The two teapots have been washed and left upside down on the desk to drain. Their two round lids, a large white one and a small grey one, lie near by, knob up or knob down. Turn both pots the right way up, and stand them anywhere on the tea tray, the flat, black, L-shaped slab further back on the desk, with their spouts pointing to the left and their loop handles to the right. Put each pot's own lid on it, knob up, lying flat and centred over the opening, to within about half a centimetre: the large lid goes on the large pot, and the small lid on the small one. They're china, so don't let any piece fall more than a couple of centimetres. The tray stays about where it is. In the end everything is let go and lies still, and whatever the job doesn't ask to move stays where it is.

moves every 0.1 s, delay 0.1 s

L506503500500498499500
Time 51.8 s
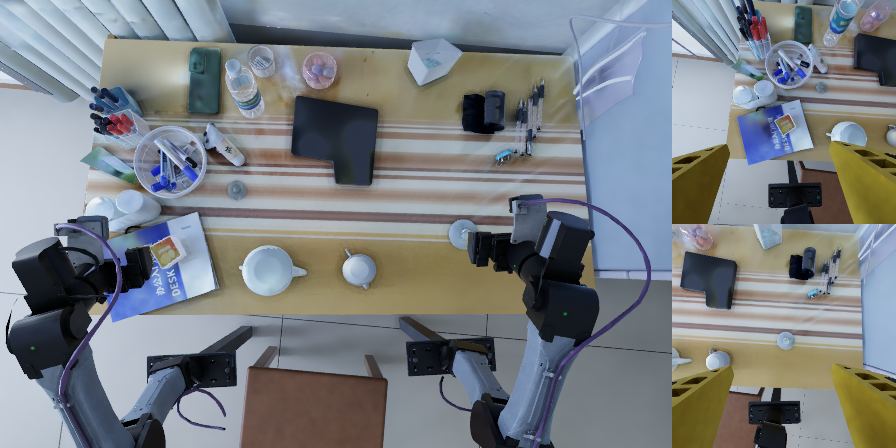C585 R578718264496589546600502505093 L403721257499589546600498505093

L511506500499496497500
L526512499498497495500
L538514498498497494500
L555519496497500494500
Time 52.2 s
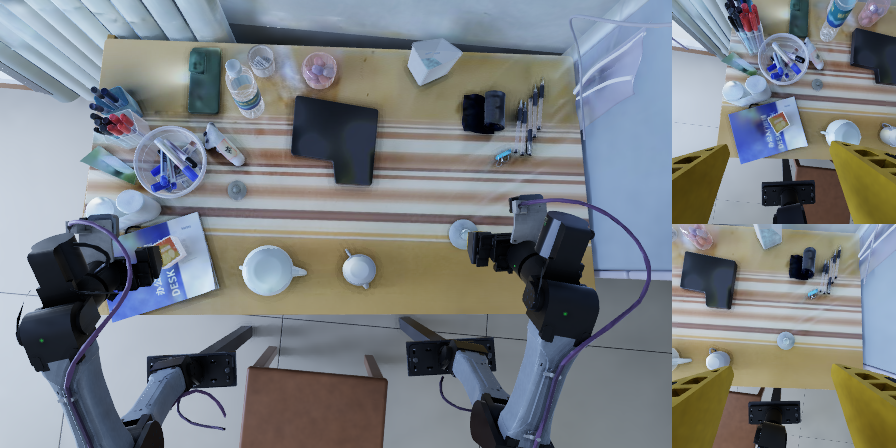C585 R578718264496589546600502505093 L411726257504591541600493504093

L564520495496500493500
L569521495496501494500
L569522496495500494500
L569523497494499495500
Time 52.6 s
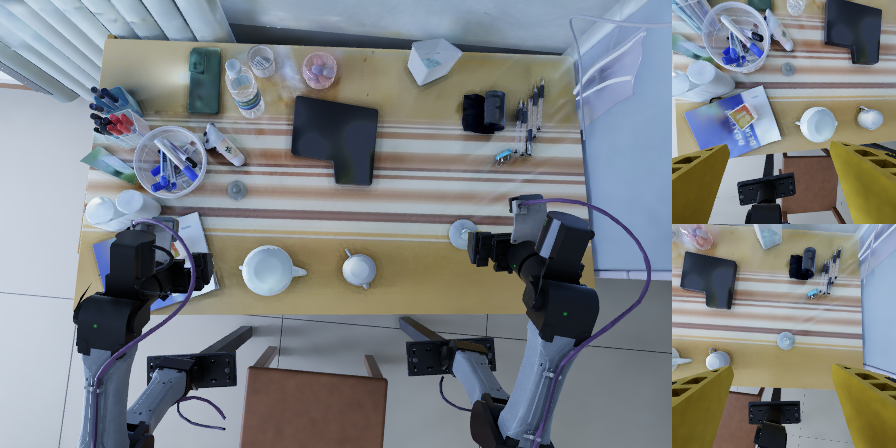C585 R578718264496589546600502505093 L435734254514593533599487494093

L570525498493499496500
L571529499492500498500
L571529498492500499500
L570529498492500501500
